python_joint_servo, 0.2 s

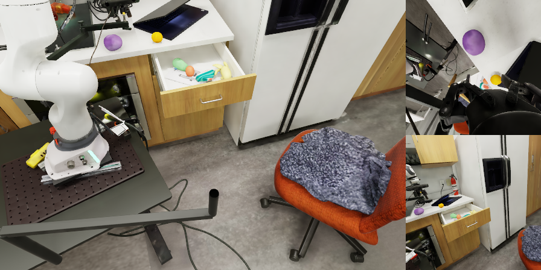R joints 56 15 2 -106 -16 113 113, 355 468 270, 13 -22 -97, 73 68 -6, 87. Camera 84 -683 829, 32 54 -78, 86 -51 0
arm.servo_j([0.976, 0.269, 0.039, -1.852, -0.277, 1.975, 1.971])
arm.gripper.move(0.087)

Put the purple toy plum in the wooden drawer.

arm.servo_j([1.021, 0.245, 0.063, -1.911, -0.308, 2.011, 2.088])
